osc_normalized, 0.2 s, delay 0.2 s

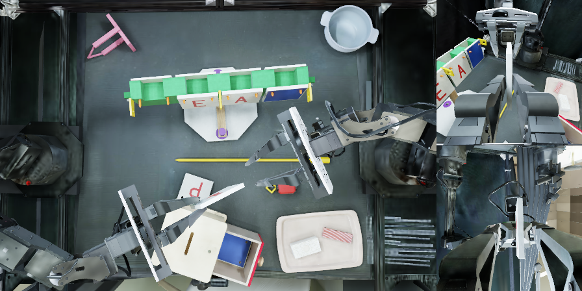R -21 -68 312, -37 82 -44, -91 -41 0, 32. L -76 32 342, 39 -86 -32, -91 -42 2, 7. Camera 4 -9 862, 4 1 -100, 0 -100 -1

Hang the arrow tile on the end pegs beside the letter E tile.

[-0.002, -0.001, -0.002, 0.000, 0.000, 0.000, -0.04, 0.000, 0.000, 0.000, 0.000, 0.000, 0.000, 1.00]
